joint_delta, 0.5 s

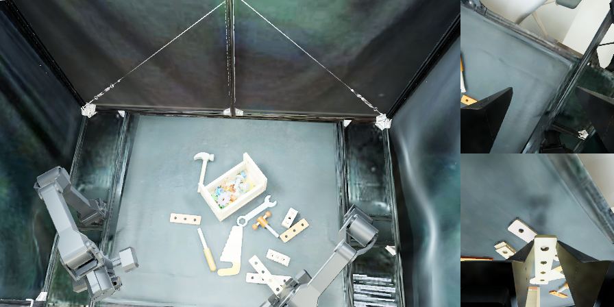R joints 45 113 86 -65 17 -81, -242 -193 59, 22 19 -96, -67 75 0, 25. L joints -52 82 82 -82 0 9, -217 316 192, -12 -8 -99, -41 91 -2, 84. Camera -302 -70 1373, 38 4 -92, 4 -100 -3

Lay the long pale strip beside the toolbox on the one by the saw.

R513515480530494509493 L500500500500500500501
